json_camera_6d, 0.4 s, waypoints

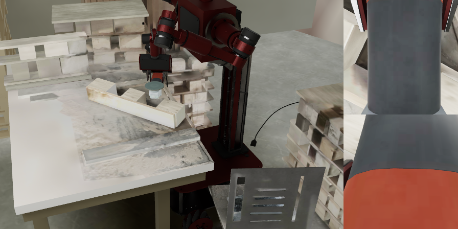R -83 -176 2334, -3 91 -40, -100 -1 4, 59. L -86 -196 2277, 0 67 74, 100 3 -3, 77. Camera 1270, 0 -84 -54
{"right": {"position": [-0.083, -0.176, 2.334], "rotation": [-0.030, -0.405, -0.914, -0.999, -0.014, 0.039], "gripper": 0.059}, "left": {"position": [-0.086, -0.196, 2.277], "rotation": [0.039, -0.743, 0.668, 0.999, 0.029, -0.026], "gripper": 0.077}}

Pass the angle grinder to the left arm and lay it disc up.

{"right": {"position": [-0.083, -0.176, 2.334], "rotation": [-0.030, -0.404, -0.914, -0.999, -0.013, 0.039], "gripper": 0.019}, "left": {"position": [-0.085, -0.156, 2.311], "rotation": [0.042, -0.743, 0.668, 0.999, 0.030, -0.030], "gripper": 0.075}}
